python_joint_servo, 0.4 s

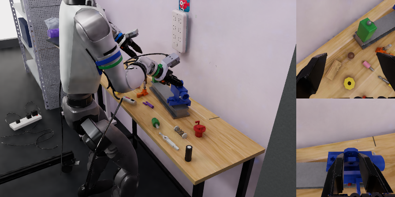R joints -30 -6 42 7 48 25 -58, 339 -3 126, 84 1 -55, 1 -100 0, 22. L joints -3 48 14 17 -18 17 -56, 264 306 149, 67 -39 -63, -50 -86 0, 80. Camera -87 -875 585, 28 83 -48, 95 -32 0
right.servo_j([-0.524, -0.111, 0.738, 0.129, 0.834, 0.430, -1.015])
right.gripper.move(0.022)
left.servo_j([-0.053, 0.843, 0.243, 0.295, -0.317, 0.304, -0.984])
left.gripper.move(0.080)

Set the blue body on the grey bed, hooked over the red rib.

right.servo_j([-0.518, -0.103, 0.752, 0.172, 0.813, 0.391, -0.984])
right.gripper.move(0.000)
